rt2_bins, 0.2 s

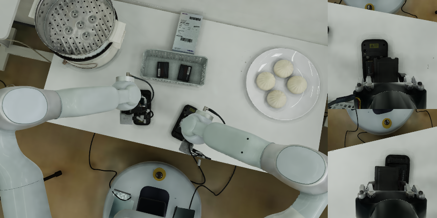R 415 -94 48, 7 -2 -100, 26 97 0, 59. L 463 158 46, 6 1 -100, -17 98 0, 58. Camera 317 -4 1233, 12 3 -99, 22 -98 -1

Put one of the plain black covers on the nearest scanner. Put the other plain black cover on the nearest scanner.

0 127 129 126 128 128 128 116 128 127 126 128 128 128 122
